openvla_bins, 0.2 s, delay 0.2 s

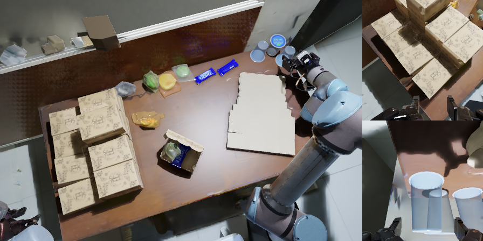R 499 -299 1202, -26 -64 72, -95 29 -9, 79. L -453 284 793, 13 3 99, 91 40 -13, 45. Camera 1146, 0 -30 -95

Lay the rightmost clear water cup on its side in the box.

128 128 132 128 128 128 231 128 128 128 128 128 128 131
